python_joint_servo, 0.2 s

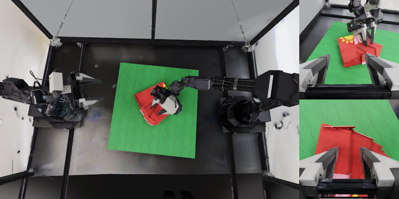R joints -16 3 27 56 43 -114, -10 -16 147, -45 56 -70, 54 79 29, 37. L joints -10 -60 54 40 35 -43, 35 203 317, 21 -91 -34, -97 -23 0, 60. Camera -148 14 962, 23 0 -97, 3 -100 1
right.servo_j([-0.280, 0.056, 0.468, 0.976, 0.758, -1.996])
right.gripper.move(0.037)
left.servo_j([-0.177, -1.050, 0.941, 0.694, 0.611, -0.745])
left.gripper.move(0.060)

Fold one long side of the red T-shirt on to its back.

right.servo_j([-0.279, 0.056, 0.468, 0.975, 0.758, -1.995])
right.gripper.move(0.024)
